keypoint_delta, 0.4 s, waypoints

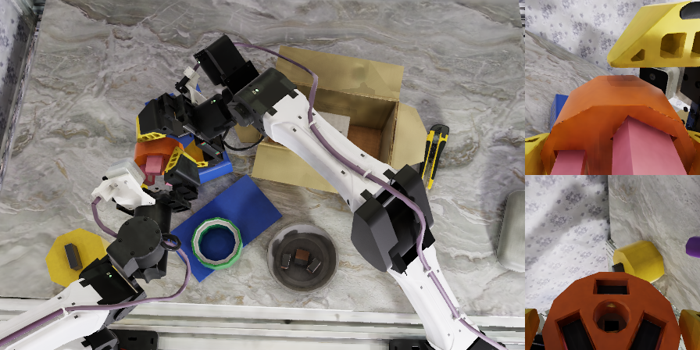R -184 745 325, -84 45 -29, 49 87 -6, 92. L -189 749 306, 0 11 99, 87 -48 6, 78. Camera 935, -2 94 35, 100 2 0

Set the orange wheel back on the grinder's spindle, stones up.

R557471514504509499504498495 L497498500455519499527481500
